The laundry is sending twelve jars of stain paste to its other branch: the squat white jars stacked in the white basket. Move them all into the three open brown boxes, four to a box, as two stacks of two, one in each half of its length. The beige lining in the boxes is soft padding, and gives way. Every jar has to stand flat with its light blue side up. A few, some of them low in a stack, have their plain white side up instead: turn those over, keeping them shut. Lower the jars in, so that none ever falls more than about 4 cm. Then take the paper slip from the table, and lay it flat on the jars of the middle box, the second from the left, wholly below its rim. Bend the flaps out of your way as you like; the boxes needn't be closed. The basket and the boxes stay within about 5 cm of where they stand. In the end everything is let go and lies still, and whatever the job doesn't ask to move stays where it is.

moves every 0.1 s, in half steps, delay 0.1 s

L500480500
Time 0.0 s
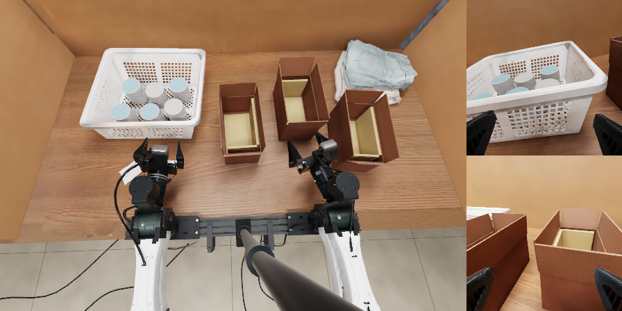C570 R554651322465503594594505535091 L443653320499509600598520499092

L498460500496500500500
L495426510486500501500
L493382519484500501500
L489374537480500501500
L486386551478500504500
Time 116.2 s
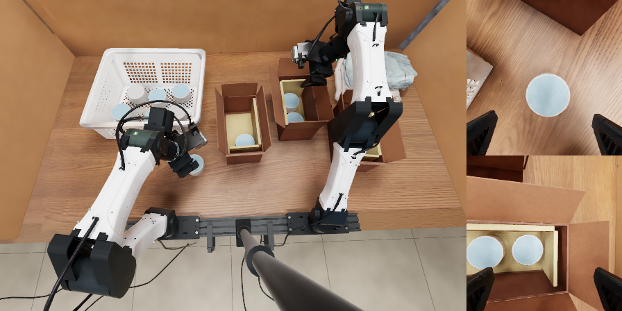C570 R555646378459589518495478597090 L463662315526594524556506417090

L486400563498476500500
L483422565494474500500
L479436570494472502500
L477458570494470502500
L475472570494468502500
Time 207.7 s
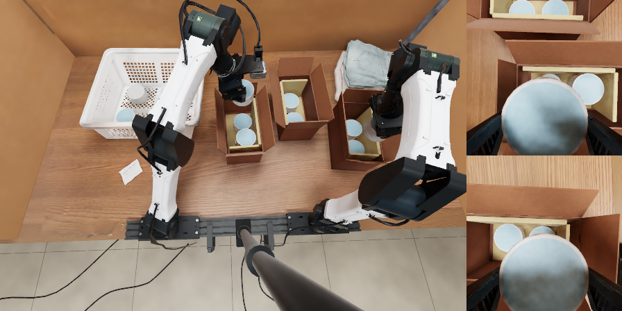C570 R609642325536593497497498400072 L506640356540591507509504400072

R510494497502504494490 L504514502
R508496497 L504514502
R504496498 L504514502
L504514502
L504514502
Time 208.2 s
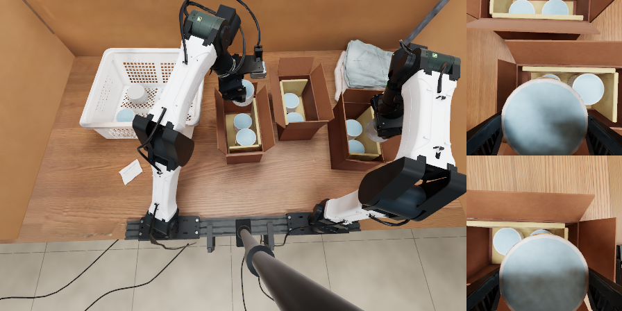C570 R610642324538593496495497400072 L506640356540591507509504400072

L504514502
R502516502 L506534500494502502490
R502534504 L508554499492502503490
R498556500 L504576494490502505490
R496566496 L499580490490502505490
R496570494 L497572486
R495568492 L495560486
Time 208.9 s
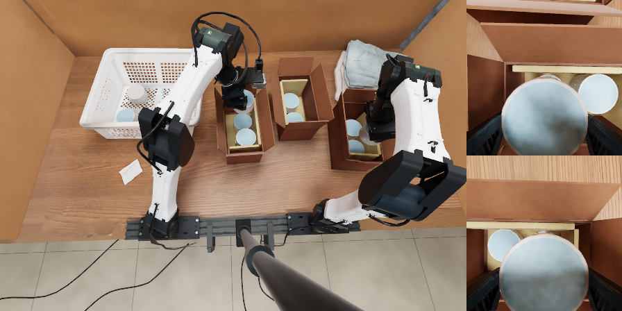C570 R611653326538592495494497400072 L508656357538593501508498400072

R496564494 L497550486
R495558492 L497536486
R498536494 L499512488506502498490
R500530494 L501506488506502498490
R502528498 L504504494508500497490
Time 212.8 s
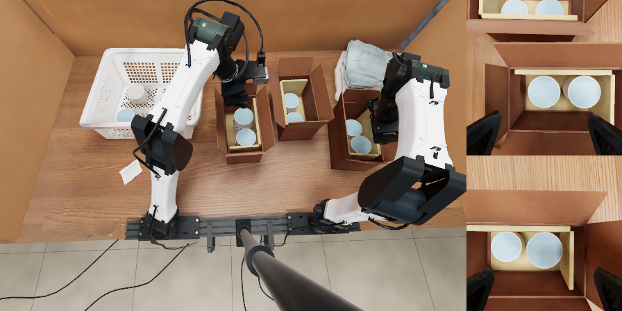C570 R611646325539592498494500400090 L508641354541591506507504400082

R497470510506500500500 L435504547500462502509
R494484506 L421512548496452504509
R494496504500500502500 L408514539494446506505
R494506500496500502500 L404506535498442504500
R492516497492500505500 L402498529500442504500
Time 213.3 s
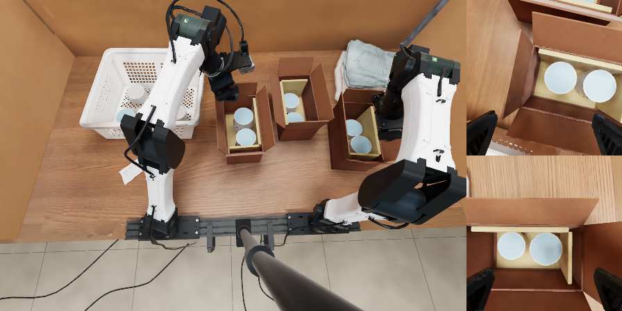C570 R612642325540592499494501400090 L496643361538591514531502405089

R491524493488500505500 L402494525500442504500
R489522493490500505500 L401494523502440504500
R489516493492500505500 L401498521502440504500
R492506495 L399498517502440504500
R492504497 L399496515504440504500
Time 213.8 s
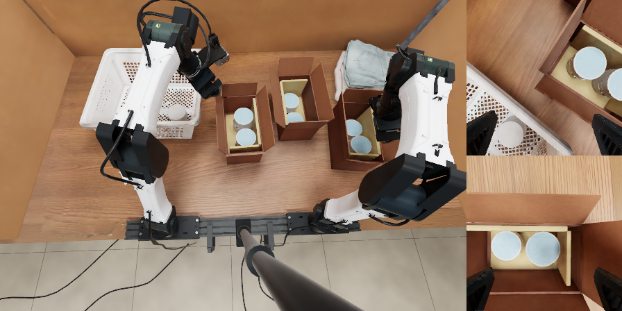C570 R611645325538592495494497400090 L479642364531591527562502422090

R492504497 L401496511504440502500
R492504497 L400496505504440502500
R492504497 L400504503502440502500
R492504497 L400512503500440502500
R492504497 L404528505496442502500
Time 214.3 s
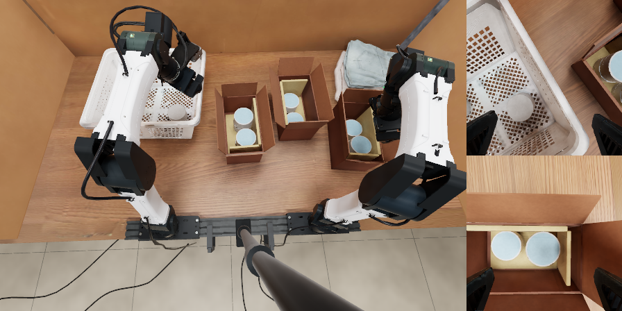C570 R611645325538592495494497400090 L461642364520590538586503448090

R492504499 L410540504494446500500
R492502499 L420556504490452503500
R492502499 L426564503486456503500
R492504499 L438570506488464503500
R494502500 L447576510488472503500
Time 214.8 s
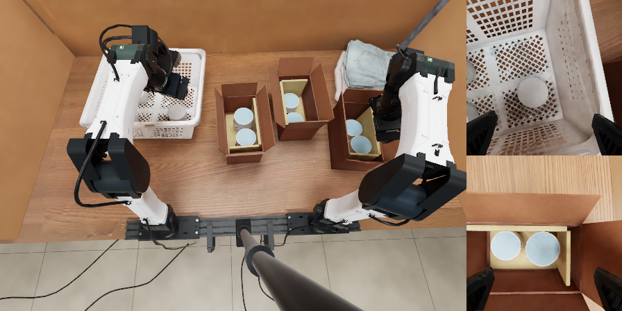C570 R611645325538592495494497400090 L448651363510592537597499475090

R494502500 L458570505488480505500
R492502501 L468568506488486505500
R492502501 L474568508490490505500
R494502500 L476568508490492505500
R494502498 L476564504490492505500
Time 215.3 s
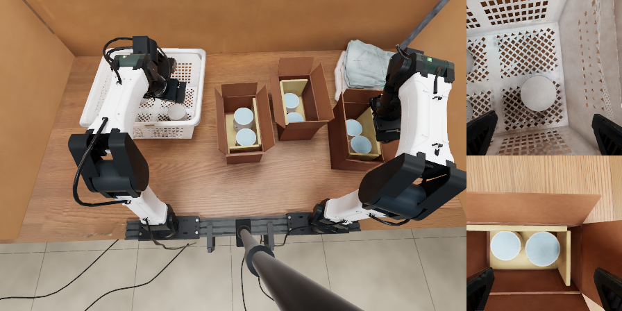C570 R611645325538592495494497400090 L444660363508593536599498483090

R494502498 L476556504492492507500
R492502499 L476548504492494507500
R492502499 L476544504492494507500
R494502498 L476544506492494505500
R494502498 L478546506492494505500
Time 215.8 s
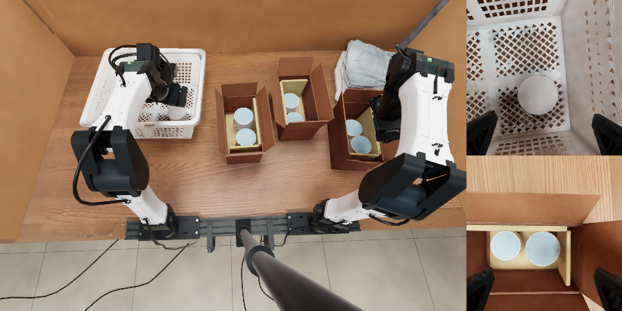C570 R611645325538592495494497400090 L444664363507593536599498484090

R492502499 L476548506492494505500
R492502499 L476544504492494507500
R494502498 L476538504492494507500
R494502498 L476534504492496507500
R492502499 L478532506492496505500
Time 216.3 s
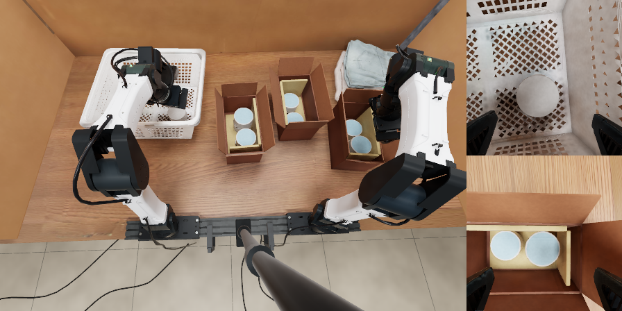C570 R611645325538592495494497400090 L444666363507593536599498484090

R492502499 L478530506492496505500
R492502499 L478530506492494505500
R494502498 L476530506492494507500
R494502498 L476530506492496507500
R494502498 L476530506492496507500
R494502498 L478530506492496505500
R494502498 L478530506494496504500
R494502500 L478528506494494504500
L476530506492494507500
L476528506492496507500
L476528506492496507500
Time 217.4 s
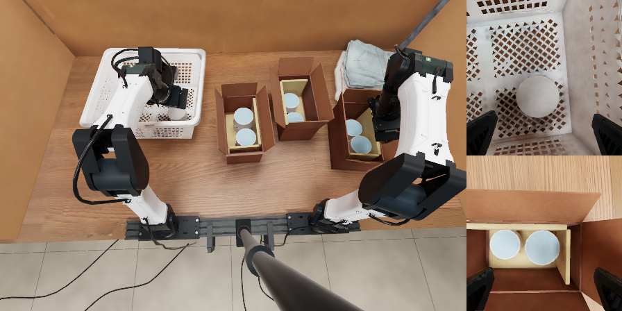C570 R611645325538592495494497400090 L444667363507593536599498484090

L478528506494496504500
L468556504490492505500
L458586503486490505500
L460584499484490505500
L470590494484492505500
L476586498490496505500
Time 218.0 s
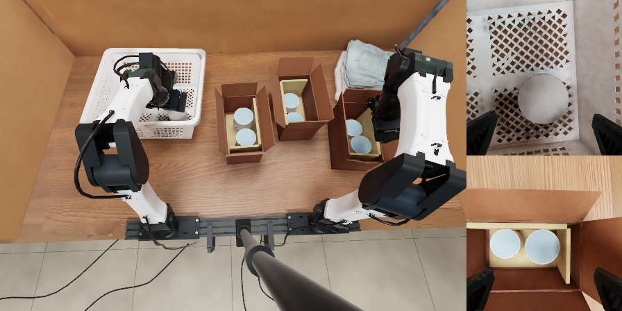C570 R610645325537593495494497400090 L442674363507594534599498487090

L478590498492496505500
L479594491488496505500
L479574491488496505500
L479564493490496505500
L480558497494496504500
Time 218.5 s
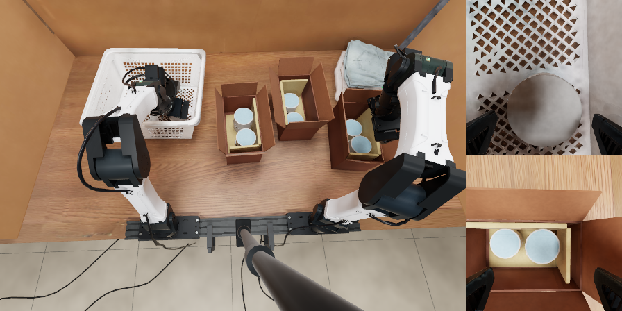C570 R610645325537593495494497400090 L442685363507594533599498487090

L480554497492496505500
L479550493490496505500
L480546495492496505500
L488526501496498506500
L498510502498500506500
